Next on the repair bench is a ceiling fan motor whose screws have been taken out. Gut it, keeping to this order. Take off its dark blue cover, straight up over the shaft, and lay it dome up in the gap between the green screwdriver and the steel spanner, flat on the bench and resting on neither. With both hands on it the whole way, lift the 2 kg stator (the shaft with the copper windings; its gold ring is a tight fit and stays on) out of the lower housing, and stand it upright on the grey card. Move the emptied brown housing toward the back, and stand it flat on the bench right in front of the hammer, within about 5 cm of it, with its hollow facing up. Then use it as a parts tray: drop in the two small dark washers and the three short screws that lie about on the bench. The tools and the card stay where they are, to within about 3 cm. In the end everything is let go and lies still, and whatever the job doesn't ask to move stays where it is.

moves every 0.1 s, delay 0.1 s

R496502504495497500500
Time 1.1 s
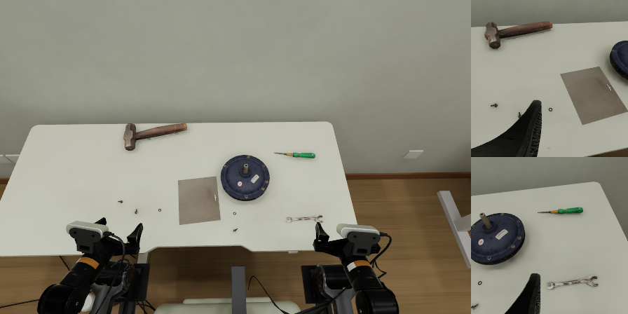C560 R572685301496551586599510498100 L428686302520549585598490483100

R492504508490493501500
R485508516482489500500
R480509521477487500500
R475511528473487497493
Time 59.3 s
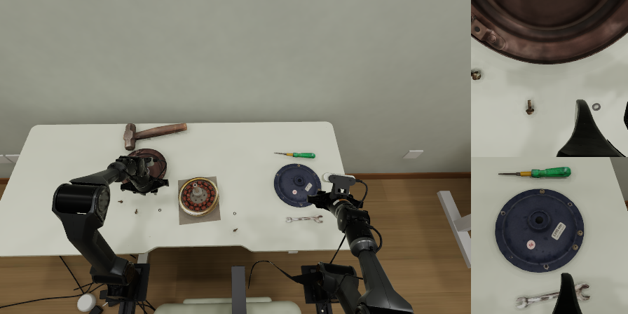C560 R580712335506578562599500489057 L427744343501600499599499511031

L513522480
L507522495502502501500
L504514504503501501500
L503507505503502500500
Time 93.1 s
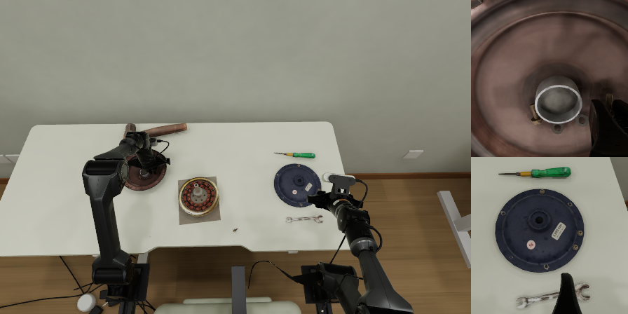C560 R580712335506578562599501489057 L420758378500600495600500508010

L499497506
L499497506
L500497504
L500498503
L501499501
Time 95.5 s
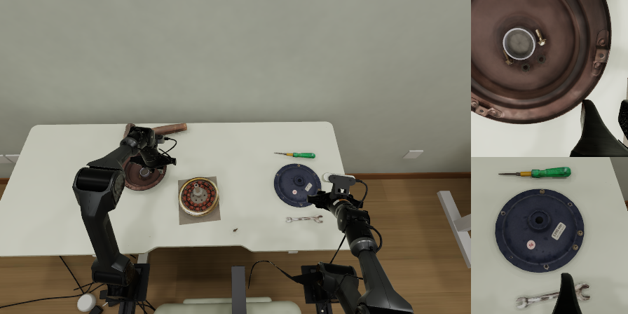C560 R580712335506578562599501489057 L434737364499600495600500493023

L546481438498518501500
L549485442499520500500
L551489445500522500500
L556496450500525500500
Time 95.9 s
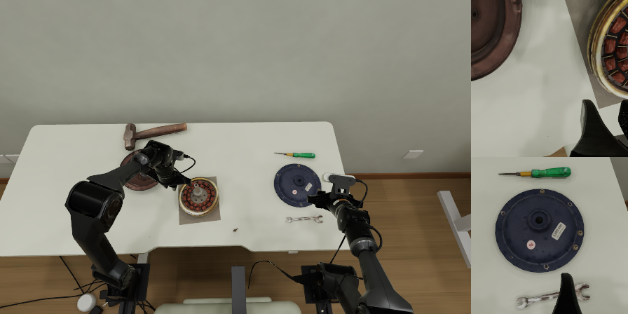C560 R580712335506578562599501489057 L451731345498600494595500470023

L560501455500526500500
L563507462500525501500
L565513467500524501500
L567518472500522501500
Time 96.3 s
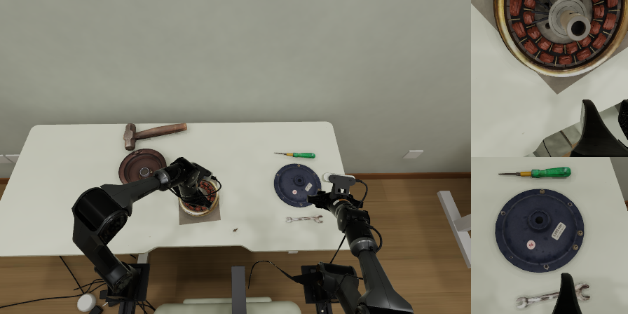C560 R580712335506578562599501489057 L472732330496600495582500442023

L568520475501520500500
L568521477501518499500
L568521477502517499500
L556527481502513498500
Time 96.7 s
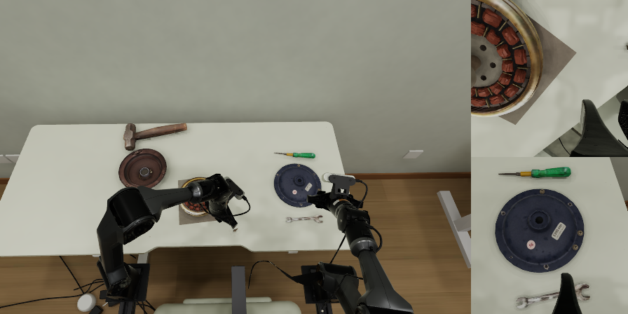C560 R580712335506578562599501489057 L495739322496600497566500425023

L544532484502510498500
L525532491501505499500
L512530497
L504518500
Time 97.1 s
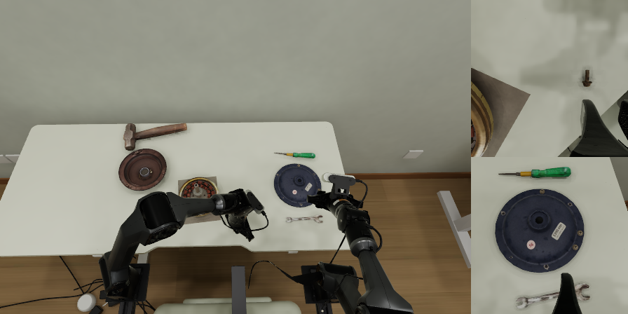C560 R580712335506578562599501489057 L506749317497600498559500420024

L502509501
L500503501
hold
hold
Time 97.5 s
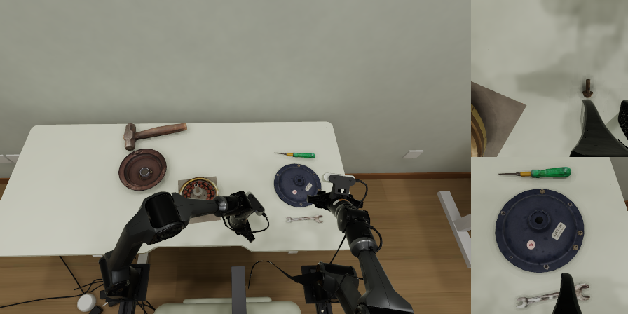C560 R580712335506578562599501489057 L507751318497600498559500420024

hold
L496509498
L493517497
L493525497
L494530497
L495525499
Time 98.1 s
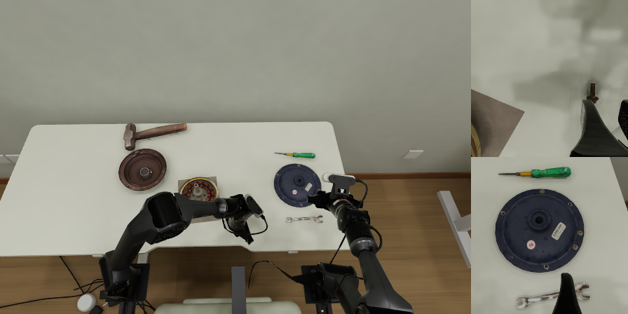C560 R580712335506578562599501489057 L506758317498600499559500419024

L496518500
L496510500
L496505500
L496503500500499501483
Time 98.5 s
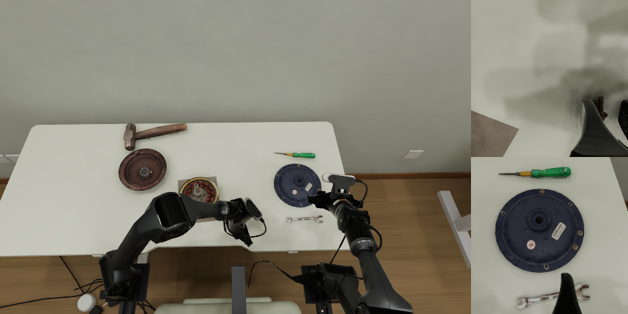C560 R580712335506578562599501489057 L506762317498600499559500419024

L496502500500499501483
L496502500500500501494
L496502500
L496502500
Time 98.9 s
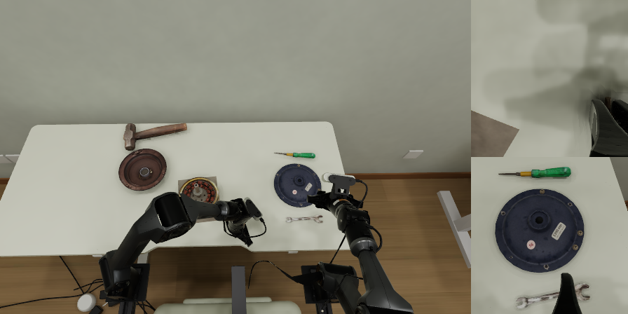C560 R580712335506578562599501489057 L506762317498600499559500420010

L497501500
L497501499
L497501499
L498501499
L498501499
L498501499
L498501499
hold
L499489499
L499477499
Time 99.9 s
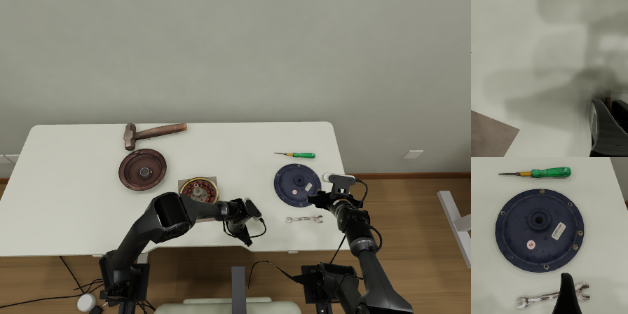C560 R580712335506578562599501489057 L505762317498600499559501419010

L494458503
L492440507500498499500
L478439514499493499500
L463446520499487500500
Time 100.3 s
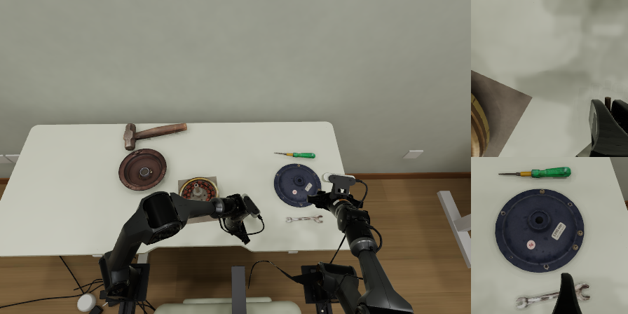C560 R580712335506578562599501489057 L501748318496600499560502420010

L447459525498481500500
L438468527498478500500
L434472529499475498500
L434473530500474497500
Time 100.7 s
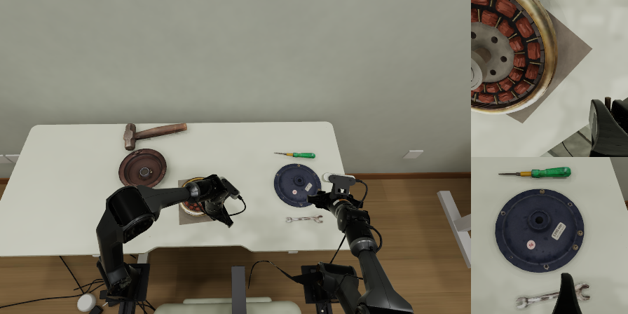C560 R580712335506578562599501489057 L476737329494600496579503439010

L435475531501472497500
L435477533502471497500
L435483535501470497500
L436488538501469497500
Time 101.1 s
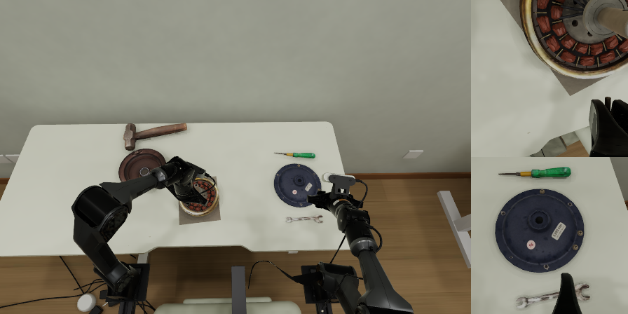C560 R580712335506578562599501489057 L452733340495600495595503469010

L438495541501470498500
L440499545501471498500
L442505549501474498500
L443510551501475498500
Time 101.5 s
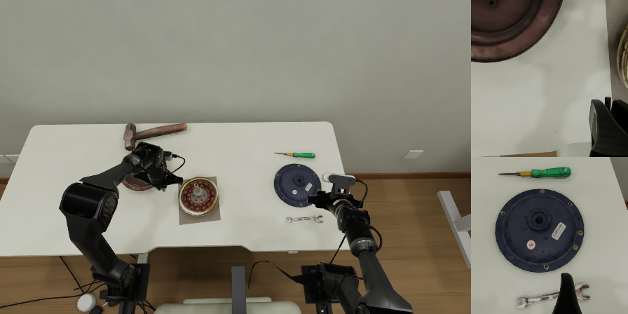C560 R580712335506578562599501489057 L430735354497600493600503501010

L443512552502478498500
L443513552503479499500
L444514551504482499500
L446516550505483499500
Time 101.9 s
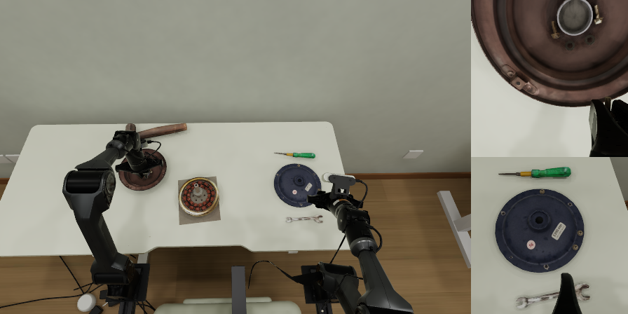C560 R580712335506578562599501489057 L410743370498600493597503524010

L461525538505488499500
L475533528505492499500
L490532518505496498500
L498527517506498499500
